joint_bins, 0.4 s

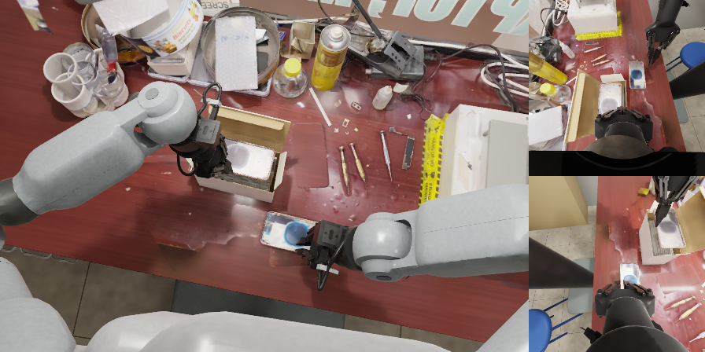R joints 43 52 -125 130 74 -18 11, 237 -70 94, 3 38 -93, 100 -9 -1, 13. L joints 22 -45 27 -106 13 41 76, 373 95 126, -3 -34 -94, -99 10 -1, 2. Camera 123 -13 1087, 25 4 -97, 14 -99 0

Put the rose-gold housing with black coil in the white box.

128 128 128 128 128 128 128 38 125 128 137 131 122 126 121 0
